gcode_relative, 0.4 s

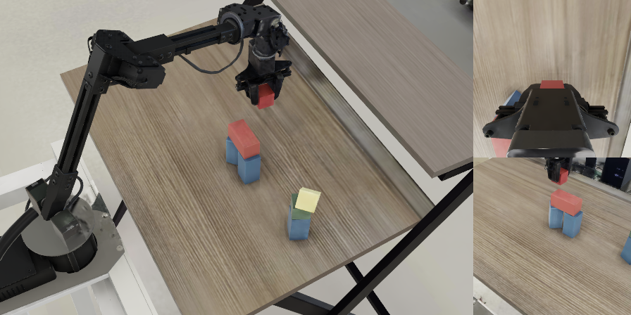R 399 100 84, -1 0 -100, 100 -5 -1, 28. Camera -14 -598 870, 30 57 -76, 89 -45 1

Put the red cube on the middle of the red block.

G91 G1 X-36.7 Y-33.7 Z40.9 A0.3 B-0.3 C0.7 S0.0
